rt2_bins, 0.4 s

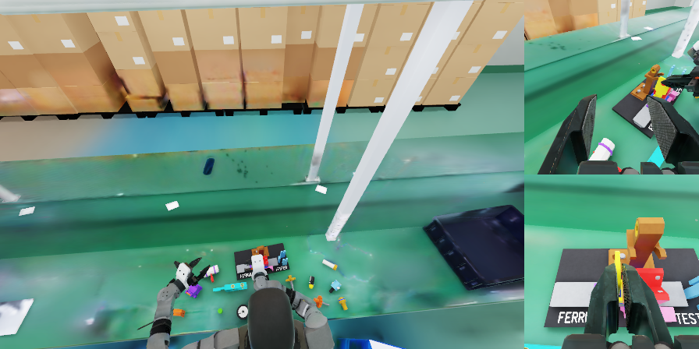R 321 39 113, 86 10 -50, 11 -99 -1, 4. L 280 252 233, 73 -64 -24, -65 -76 0, 46. Camera -47 25 1129, 66 -4 -75, -7 -100 -1

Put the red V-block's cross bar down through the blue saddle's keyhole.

0 128 126 124 128 128 128 255 128 128 128 128 128 128 116
